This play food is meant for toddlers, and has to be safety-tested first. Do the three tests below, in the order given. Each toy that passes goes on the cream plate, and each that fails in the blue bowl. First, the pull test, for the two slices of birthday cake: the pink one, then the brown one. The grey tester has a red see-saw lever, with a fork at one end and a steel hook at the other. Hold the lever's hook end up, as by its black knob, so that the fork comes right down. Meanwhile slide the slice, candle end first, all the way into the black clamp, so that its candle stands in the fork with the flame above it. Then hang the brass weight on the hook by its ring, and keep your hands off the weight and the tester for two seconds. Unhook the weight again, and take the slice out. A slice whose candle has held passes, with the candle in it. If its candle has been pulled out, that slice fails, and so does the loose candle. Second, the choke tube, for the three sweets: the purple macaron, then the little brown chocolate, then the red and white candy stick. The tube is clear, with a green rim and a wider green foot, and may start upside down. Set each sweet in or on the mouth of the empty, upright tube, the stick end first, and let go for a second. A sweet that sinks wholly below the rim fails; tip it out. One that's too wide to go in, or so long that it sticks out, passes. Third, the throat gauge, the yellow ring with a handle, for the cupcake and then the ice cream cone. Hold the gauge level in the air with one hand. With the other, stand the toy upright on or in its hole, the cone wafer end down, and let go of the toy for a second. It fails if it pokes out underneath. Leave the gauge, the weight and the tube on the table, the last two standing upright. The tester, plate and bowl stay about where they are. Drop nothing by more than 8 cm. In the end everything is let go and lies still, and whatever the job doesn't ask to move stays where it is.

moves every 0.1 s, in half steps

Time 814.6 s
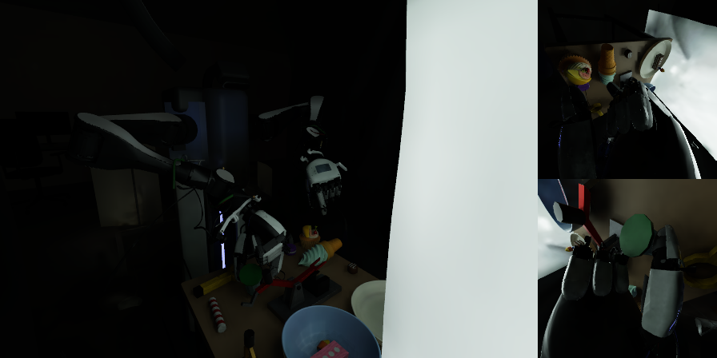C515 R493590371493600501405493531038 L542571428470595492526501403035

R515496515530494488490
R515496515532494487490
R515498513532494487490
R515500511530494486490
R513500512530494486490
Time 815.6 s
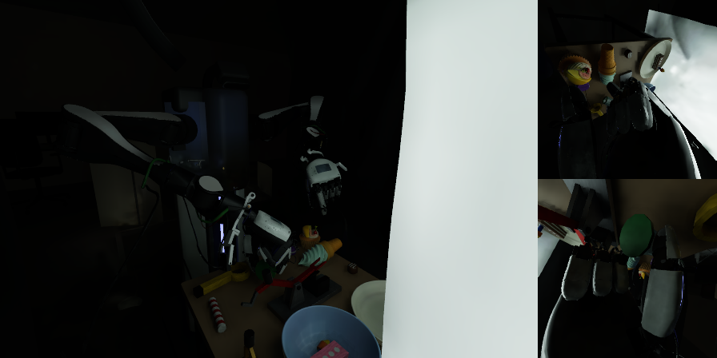C515 R502591384509581558401499517038 L542571428470595492526501403036

R517508521533490491490
R517508523535490491490
R517514521531490493490
R513516516524492497490
R511516512518494498490
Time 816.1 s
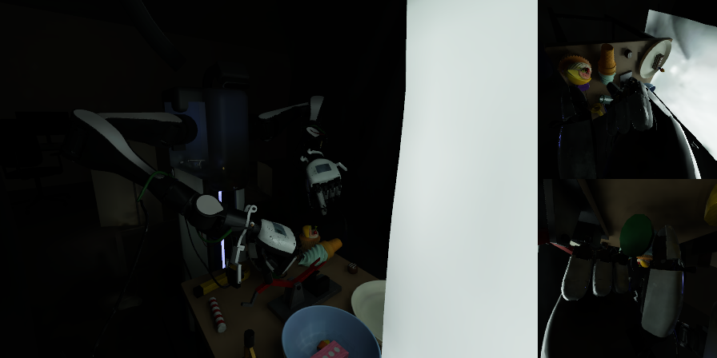C515 R505594389509563577401500511038 L542571428470595492526501403036

R506516509510494500490
R503516504
R502516502
R502516502
R500516502502498500490
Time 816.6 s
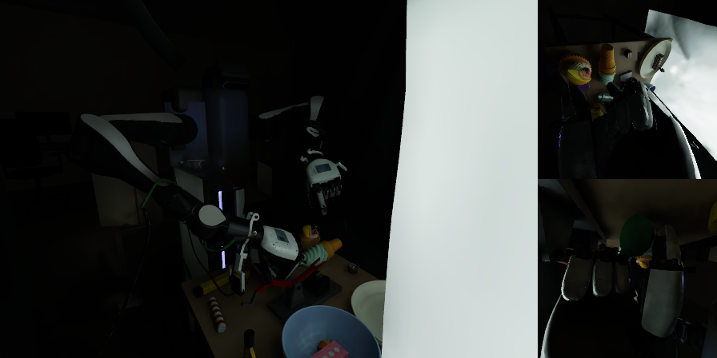C515 R506597390508558581400501509038 L542571428470595492526501403036

R498512502500498502523
R498510500498500502523
R496510501496498503518
R498504500500498500512
R500500500500500500508
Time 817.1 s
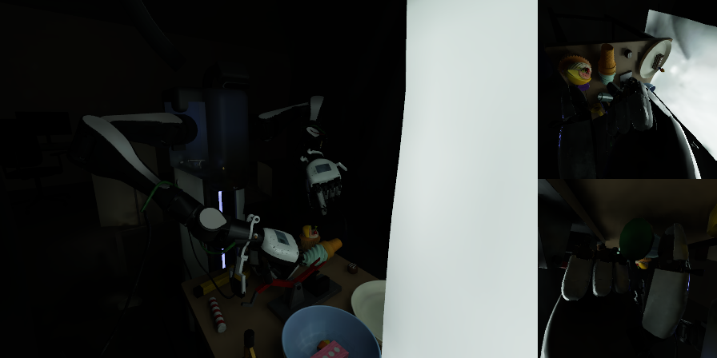C515 R506598390507558581400500508050 L542571428470595492526501403036

R500502498498500500507
R498502500498500500506
R498500500500500500505
hold
hold
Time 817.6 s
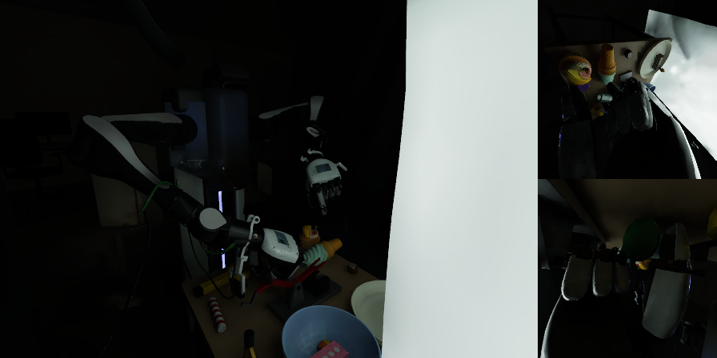C515 R506598390507559581400500508052 L542571428470595492526501403036

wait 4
R500486502492500500500
R500470502482500500500
R501474506472500502500
R504482509465500501500
R502490512464500503500
